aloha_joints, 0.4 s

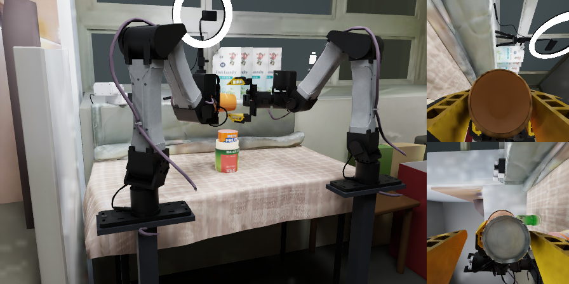R joints 24 93 39 55 -42 91, 345 -35 234, 41 91 1, 0 2 -100, 93. L joints -47 91 35 54 -22 -90, 347 32 223, 91 -41 -2, 1 -2 100, 72. Camera -745 411 353, 92 -33 -22, -33 -94 0
[-0.817, 1.589, 0.615, 0.948, -0.391, -1.579, 0.76, 0.415, 1.631, 0.684, 0.960, -0.728, 1.585, 0.99]

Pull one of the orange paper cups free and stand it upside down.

[-0.817, 1.596, 0.618, 0.946, -0.390, -1.580, 0.74, 0.414, 1.649, 0.687, 0.953, -0.727, 1.579, 0.74]
